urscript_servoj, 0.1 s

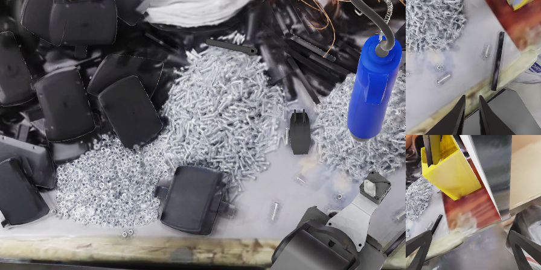R joints -8 -7 -10 -114 -8 -17 70, 441 -238 65, 77 0 -63, -33 -86 -39, 99. L joints 52 -12 -69 89 52 31 -71, 478 -53 47, 31 -32 -90, -59 -80 9, 16. Camera 306 11 1139, 27 11 -96, 3 -99 -10
servoj([-0.1331, -0.1257, -0.1675, -1.9957, -0.1331, -0.2934, 1.2203]) # right
rq_move(2) # right
servoj([0.9016, -0.2037, -1.2015, 1.5468, 0.9152, 0.5486, -1.2457]) # left
rq_move(213) # left

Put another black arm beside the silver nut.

servoj([-0.1280, -0.1248, -0.1692, -1.9945, -0.1373, -0.2912, 1.2141]) # right
servoj([0.8834, -0.2664, -1.1792, 1.6134, 0.9627, 0.6066, -1.2002]) # left
rq_move(211) # left
